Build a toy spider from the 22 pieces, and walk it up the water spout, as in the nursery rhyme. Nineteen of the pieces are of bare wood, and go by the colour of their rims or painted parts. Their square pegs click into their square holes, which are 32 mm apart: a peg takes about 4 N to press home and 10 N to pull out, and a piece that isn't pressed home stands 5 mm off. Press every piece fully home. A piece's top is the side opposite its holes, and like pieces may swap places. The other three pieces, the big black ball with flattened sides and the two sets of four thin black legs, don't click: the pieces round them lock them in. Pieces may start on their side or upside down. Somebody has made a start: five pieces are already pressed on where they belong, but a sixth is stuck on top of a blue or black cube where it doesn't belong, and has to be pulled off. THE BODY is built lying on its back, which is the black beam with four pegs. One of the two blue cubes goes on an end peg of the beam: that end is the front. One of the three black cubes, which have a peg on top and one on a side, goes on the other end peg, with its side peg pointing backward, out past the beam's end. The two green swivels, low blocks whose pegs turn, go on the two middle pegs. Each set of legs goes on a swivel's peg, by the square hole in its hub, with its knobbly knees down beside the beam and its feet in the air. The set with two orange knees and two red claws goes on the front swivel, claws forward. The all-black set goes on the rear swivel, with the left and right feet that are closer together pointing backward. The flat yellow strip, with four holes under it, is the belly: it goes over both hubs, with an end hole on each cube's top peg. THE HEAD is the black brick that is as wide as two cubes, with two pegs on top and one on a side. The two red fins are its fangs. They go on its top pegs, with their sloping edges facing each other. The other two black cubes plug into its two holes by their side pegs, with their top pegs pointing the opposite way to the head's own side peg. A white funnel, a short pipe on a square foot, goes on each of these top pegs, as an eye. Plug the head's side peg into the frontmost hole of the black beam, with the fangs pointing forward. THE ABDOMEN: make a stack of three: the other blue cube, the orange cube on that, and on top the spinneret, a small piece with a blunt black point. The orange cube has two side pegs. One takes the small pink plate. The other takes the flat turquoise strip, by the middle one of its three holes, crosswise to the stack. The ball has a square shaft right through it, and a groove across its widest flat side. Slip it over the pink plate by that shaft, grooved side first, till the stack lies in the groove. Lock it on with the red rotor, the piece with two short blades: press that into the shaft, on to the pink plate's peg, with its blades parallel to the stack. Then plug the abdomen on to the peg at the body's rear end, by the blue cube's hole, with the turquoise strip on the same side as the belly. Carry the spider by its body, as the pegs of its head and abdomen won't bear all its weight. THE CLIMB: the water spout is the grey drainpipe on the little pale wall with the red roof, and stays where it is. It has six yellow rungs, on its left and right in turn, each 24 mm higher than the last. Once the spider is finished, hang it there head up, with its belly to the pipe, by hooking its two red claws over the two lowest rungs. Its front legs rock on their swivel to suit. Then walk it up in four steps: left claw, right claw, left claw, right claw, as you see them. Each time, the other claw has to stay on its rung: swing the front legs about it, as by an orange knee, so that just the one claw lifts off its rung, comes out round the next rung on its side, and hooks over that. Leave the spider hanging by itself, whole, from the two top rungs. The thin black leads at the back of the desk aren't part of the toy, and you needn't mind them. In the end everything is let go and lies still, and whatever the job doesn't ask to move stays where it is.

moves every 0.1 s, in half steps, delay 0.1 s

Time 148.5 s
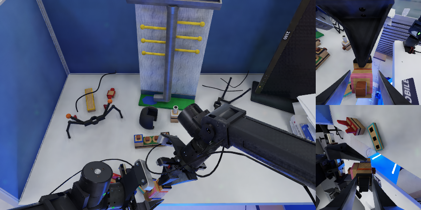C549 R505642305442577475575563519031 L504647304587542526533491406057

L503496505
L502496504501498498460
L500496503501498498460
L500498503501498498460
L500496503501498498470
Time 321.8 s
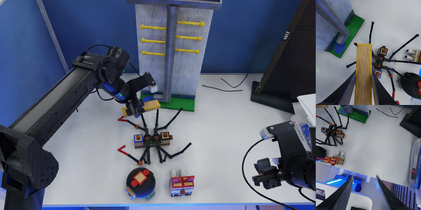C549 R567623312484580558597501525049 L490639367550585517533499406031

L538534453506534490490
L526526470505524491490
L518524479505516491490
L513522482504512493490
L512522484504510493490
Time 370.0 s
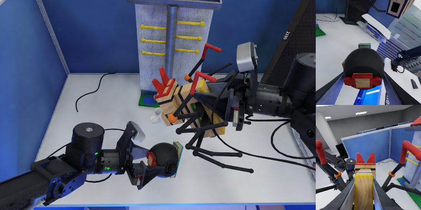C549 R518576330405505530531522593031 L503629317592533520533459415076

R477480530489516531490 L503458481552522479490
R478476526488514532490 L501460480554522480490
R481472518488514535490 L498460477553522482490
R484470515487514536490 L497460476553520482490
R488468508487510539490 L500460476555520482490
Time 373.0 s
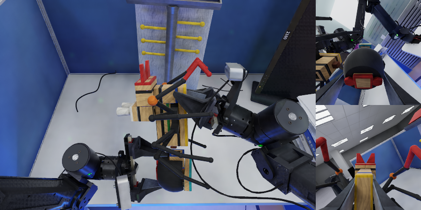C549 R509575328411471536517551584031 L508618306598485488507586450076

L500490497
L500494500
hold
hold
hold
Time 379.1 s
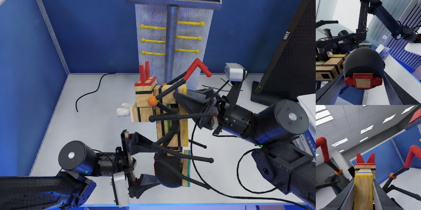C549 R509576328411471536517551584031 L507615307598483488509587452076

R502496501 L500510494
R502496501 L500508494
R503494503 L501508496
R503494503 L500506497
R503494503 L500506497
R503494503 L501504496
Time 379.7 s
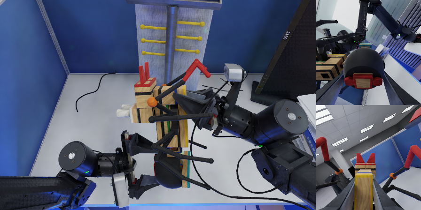C549 R509576328411472535517551584031 L507616307598483488509587452076

R502494501 L500502497
R502496501
R503496503
R502496501
R500498500
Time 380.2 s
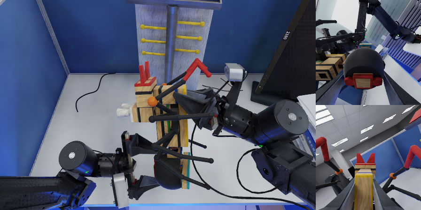C549 R509576328411471535517551584031 L507616306598484487508587452076

hold
hold
hold
L500498500498498499490
L502496501498498496490
L502494504
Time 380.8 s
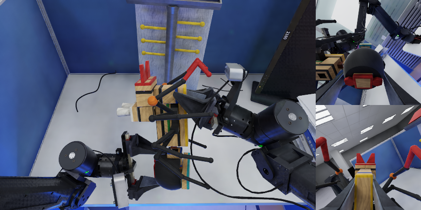C549 R509575328411471536517551584031 L507616306598484487508587451076

L502494504
L502496504
L500496506
L500494506
L500494506
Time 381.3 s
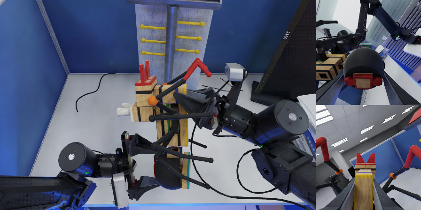C549 R509575328411471536517551584031 L507616306598483487509586450076

L500496506
L500496506
L499496504
L500498503
L500496503
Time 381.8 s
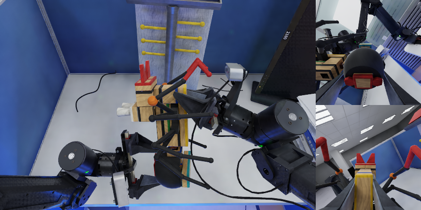C549 R509575328411471536517551584031 L507615307598482488509587451076

L500496503
L500496503
L500496503
L499492504
L499490504
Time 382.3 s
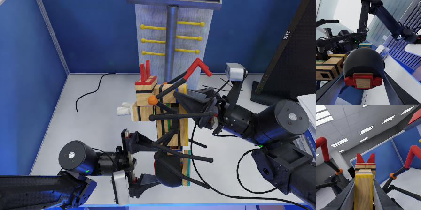C549 R509575328412471536518551584031 L507615307598483488509586450076

L499492502
L499494502
L499494502
L499494502
L499494502
L499494502
L499494502
L499494502
R498504499 L499496502
R498504499 L499496502
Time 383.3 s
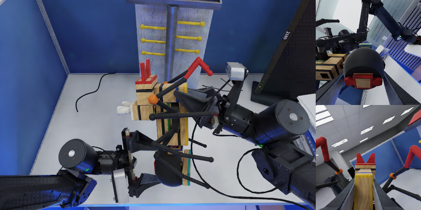C549 R509575328412470536518551584031 L507614307598483487509586450076

L499496502
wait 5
L501502498
L501508496
L502508494
L504514493499500502490
L504518493
L504518493
R502500504 L504516495
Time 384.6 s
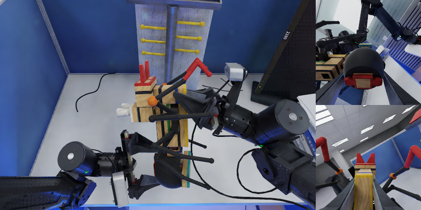C549 R509575327411471535517551584031 L507614306598482488510587451076

R502498504 L504516498
L504516498
R500496500 L504516498
R500496500 L504516498
R502496501 L503514497495502503490
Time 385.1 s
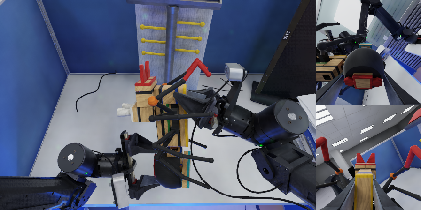C549 R509576328411471536517551584031 L507615307598482489511587452076

R502496501 L501512496495504503490
R502496501 L501510493497504503490
R502496501 L501508493
R502496501 L500506494
R502494501 L500504497
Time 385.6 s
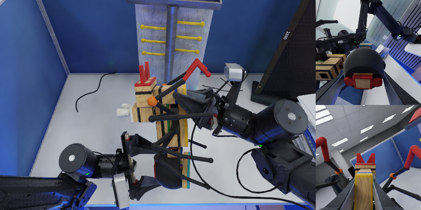C549 R509576328411472536517551584031 L507616306598482489510586451076

R502496501
R502496501
R502496501
hold
hold
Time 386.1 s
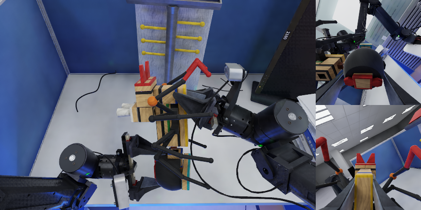C549 R509576328411471535517551584031 L507616306598483488509586450076

L499498502500498497490
L500496503500494494490
L499492504500494494490
L500490506
L499492504
L499492504
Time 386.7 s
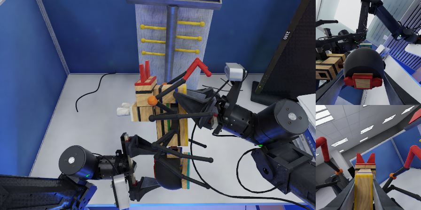C549 R509575328411471536517551584031 L507616306598481489511586450076

L499492504
L500492503
L502492504
L500492506
L500492503
L499494502
L500496503
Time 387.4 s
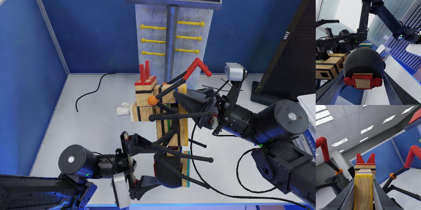C549 R509575328411471536517551584031 L507615307598481490512586450076

L500496503
L500496503
L499496504
L499492504
L500490506
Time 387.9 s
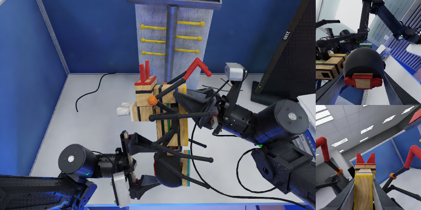C549 R509575328411471536517551584031 L507615307598481490512586450076

L499492504
L499494502
R498504496 L500496500
R498504496 L500496500
R497504497 L500496500
R497504497 L500496500
R498504496 L499496502
R500504497 L499496502
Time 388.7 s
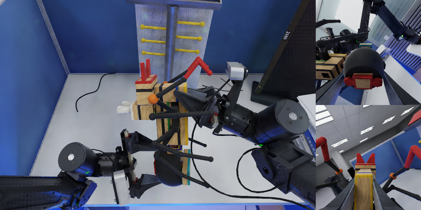C549 R509575328412470536518550585031 L507614307598481490511586450076

L499496502
R498504499
R498504499
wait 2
L501502498
L501508496
L501508496
L501512496500500500490
L502516494
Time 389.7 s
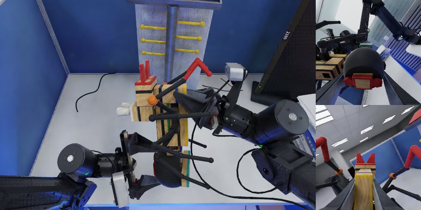C549 R509575328411471536517551584031 L507615307597480489512586451076

L502516494
R503496503 L503514497
R503494503 L501512498
R503494503 L501512498
R502494504 L501512498
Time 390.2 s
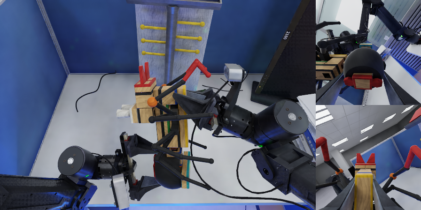C549 R509576328411472535517551584031 L507615306597480489513586451076

R502494501 L501512498
R502494501 L503512497
R503494503 L503508497
R503496503 L501506496
R502496501 L500504497
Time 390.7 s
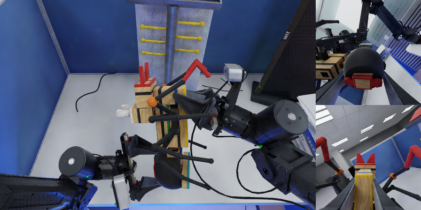C549 R509576328411472535517551584031 L507616306597480490512586451076

R500496500 L501504498
hold
hold
hold
hold
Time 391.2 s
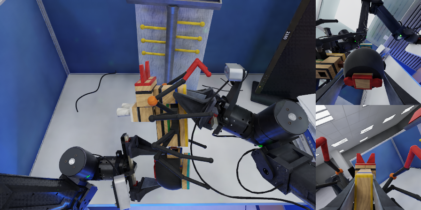C549 R509576328411471536517551584031 L507617306598481490512586450076

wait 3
L500496500498498499490
L499494502500498497490
L499492504
L498490506
L498492506
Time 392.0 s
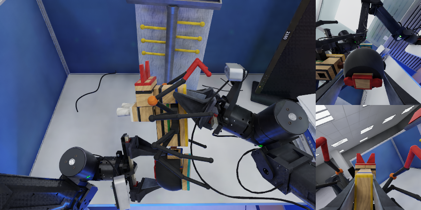C549 R509575328411471536517551584031 L507616306597480489512586450076

L498492506
L498492506
L498492506
L498492506
L498492506
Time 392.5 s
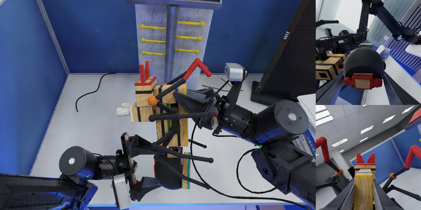C549 R509575328411471536517551584031 L507616306597480489512586450076

L499492504
L497492503
L499494504
L499496504
L499496504
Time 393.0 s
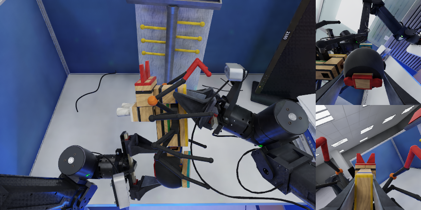C549 R509575328411471536517551584031 L507615307597480490513586450076

L500496503
L499492504
L498490506
L499492504
R498504499 L500494500
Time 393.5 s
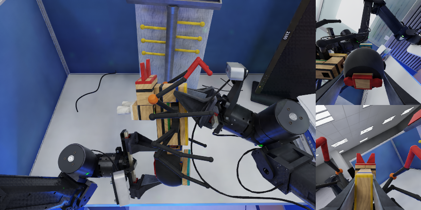C549 R509575328412470536518551584031 L507614307597480490512585449076

R498504499 L500494500
R498504499 L499494502
R498504499 L499494502
R498504499 L500496500
R498504499 L500496500
R498504499 L500496500
R498504499 L499496502
R498504499 L499496502
R498504499 L500496500
L500496500
hold
L500502500
L501508496
L501508496
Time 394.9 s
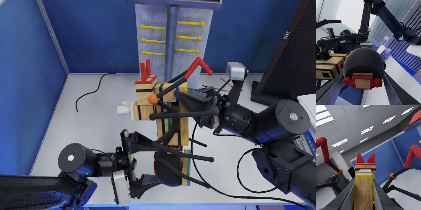C549 R509575328412470536517551584031 L507614307597480489512586450076

L498508499
L497508503
L497508503
L499508504
L499506504
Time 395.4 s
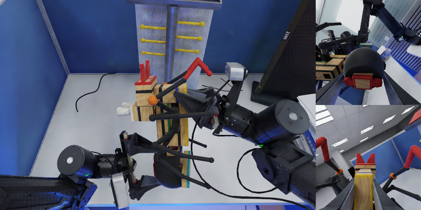C549 R509575328411471536517551584031 L507614306597479489513586451076

L499506504
L499506504
L499504504
L500504506
L500502506
L499502504
L499500504
L500498506
L500498506
L500496506
L500496506
L500494506
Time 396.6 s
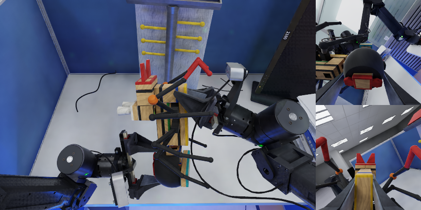C549 R509575328412471536518550584031 L506614307597480489512586450076

L500492506
L500492506
L499490507
L500492506
L500492506
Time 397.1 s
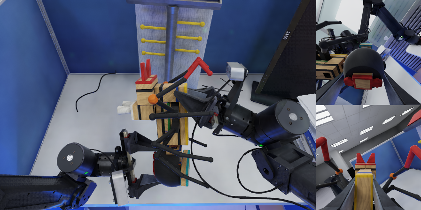C549 R509575328412470537518550585031 L506614307597480489511586450076

L500492506
L500492506
L500492506
L500492506
L499494504
L499496504
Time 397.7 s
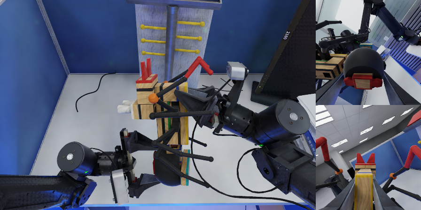C549 R510574328412470537518550584031 L507614307597480489511585449076

R498504499 L500496503
R498504499 L500496503
R498504499 L500496503
R498504499 L500496503
R498504499 L500496503
R498504499 L500496503
L500496503
R498504499 L500496503
R497504500 L500498503
L498504496
R502496504 L500506494
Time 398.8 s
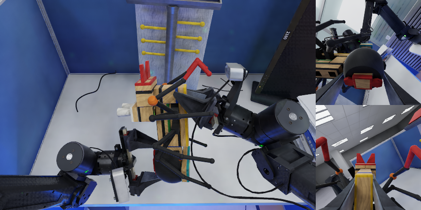C549 R509575328411471536517551584031 L507612308597479491514586450076

R503496503 L500506494
R503496503 L500506494
R503496503 L500504497
R503496503 L500506494499502502514
R503496503 L500508494499502502507
R503496503 L480512496499502502505
R503496503 L460518497
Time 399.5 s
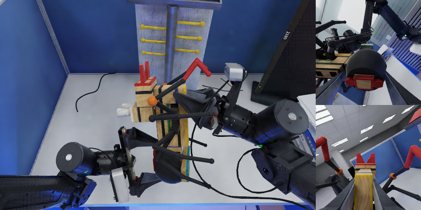C549 R509576328411471536517551584031 L506612309597478492515586451083

R502496501 L456524496506504505500
R501496498 L464530496515504507500
R501494498 L482528493524502505500
R501494498 L494526492532500506500
R502490501 L502526489533500507475
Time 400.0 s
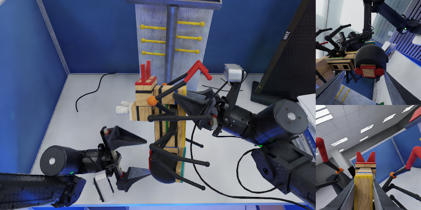C549 R509576328411472535517551584031 L498612311597477493519592466083

R502492501 L504526490534500506475
R501494498 L504522493534498503486
L505516494537498503500
R497502497 L505516497537498503500
R497502497 L505516497536498502500
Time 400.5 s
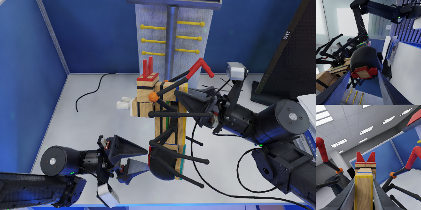C549 R510575329412470537518551584031 L498613310597479491521598498059

R497502497 L505516497536496502500
L505518494537496503500
R506492508503506503490 L506526490533500507500
R508490509503508503490 L506528487533502507500
R507506495508504499490 L506528487533504507500
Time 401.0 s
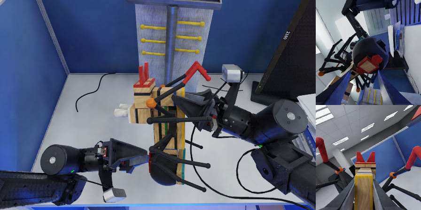C549 R508576327410473534516551584031 L498611312597477493523590537058

R504522477515500495490 L507528485533504507500
R500534460522496490490 L507530482532504509500
R500532455525492487490 L507532482529504509500
R499518465521492491490 L507532482518508510500
R499514470518494494490 L507530485515508510500
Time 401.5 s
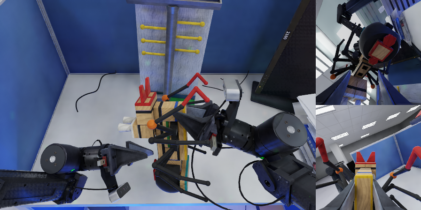C549 R509584321408475529518540590031 L498610313597477494521574563058

R502516473518496494490 L509530484516508509500
R501514472515494495490 L507532482515508510500
R499506480511496496490 L507534482506510511500
R499498489507498498490 L507532482512510510500
R501496493 L509530484523508510500
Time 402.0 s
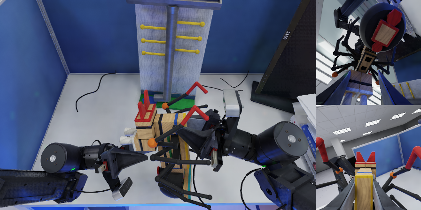C549 R509587317406476526517533593031 L498610313597477494520564575058

R501500496 L510532482532506509500
R500500497 L510532482532504509500
L510534482532504509500
L510532482532504509500
L514530483521508510500
